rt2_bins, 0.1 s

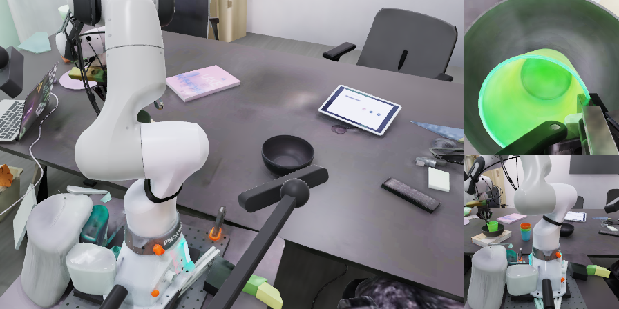R 480 406 141, -6 -14 -99, 11 98 -14, 3. Camera -571 -378 899, 75 26 -61, 33 -95 0

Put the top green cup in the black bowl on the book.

0 128 128 127 128 128 128 254
